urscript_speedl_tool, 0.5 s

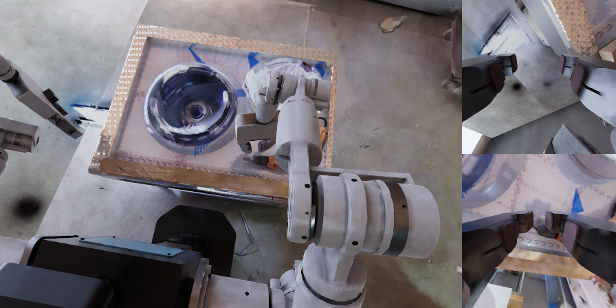R 92 945 302, 0 100 -1, 100 0 7, 37. L -611 895 384, -1 100 -7, 63 -5 -77, 102. Base. Camera 1005, 0 96 28, 100 0 0

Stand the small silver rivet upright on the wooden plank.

speedl(in_tool([0.006, -0.001, 0.087, 0.00, 0.00, 0.00]), a=5) # right
rq_move(164) # right
speedl(in_tool([0.000, 0.000, 0.000, 0.00, 0.00, 0.00]), a=5) # left
rq_move(0) # left
set_base([0.000, 0.000, -0.002])
